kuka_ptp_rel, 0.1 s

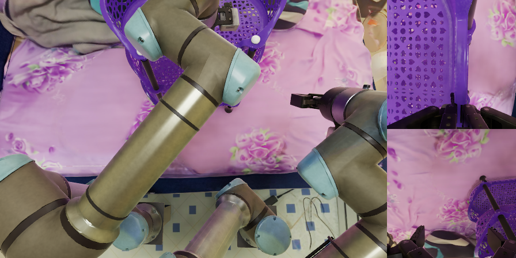R joints 44 -127 110 -96 -70 -40, 373 -294 457, 50 -2 -87, 3 100 -1, 88. L joints 50 -87 73 -82 -84 -135, 506 14 457, 14 2 -99, -98 -11 -14, 5. Camera 121 1 1034, 27 3 -96, 2 -100 -3

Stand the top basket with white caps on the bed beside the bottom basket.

L: PTP_REL {A1 0.01, A2 0.07, A3 -0.28, A4 0.22, A5 0.00, A6 0.01}
L: GRIP(0.0)
